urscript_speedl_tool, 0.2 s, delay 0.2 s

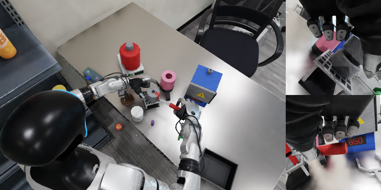R 136 694 292, -61 70 36, -45 6 -89, 16, tips 14 -89 134, 13 -119 134, 15 -88 86, 26 -92 78, 38 -100 70. L 30 691 360, 61 50 -61, 72 -5 69, 70, tips -4 61 132, -4 156 130, 11 95 81, 26 99 78, 41 102 69. Camera 781, 0 89 45, 100 0 0

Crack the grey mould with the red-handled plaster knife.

speedl(in_tool([0.006, 0.024, 0.008, 0.18, 0.02, 0.17]), a=5) # right
rq_move(255) # right
set_thumb([0.000, 0.000, 0.000]) # right
set_index([0.000, 0.000, 0.000]) # right
set_middle([0.000, 0.000, 0.000]) # right
set_ring([0.000, 0.000, 0.000]) # right
set_little([0.000, 0.000, 0.000]) # right
speedl(in_tool([-0.039, 0.003, -0.048, 0.00, 0.00, 0.00]), a=5) # left
rq_move(49) # left
set_thumb([0.000, 0.000, 0.000]) # left
set_index([0.000, 0.000, 0.000]) # left
set_middle([0.000, 0.000, 0.000]) # left
set_ring([0.000, 0.000, 0.000]) # left
set_little([0.000, 0.000, 0.000]) # left
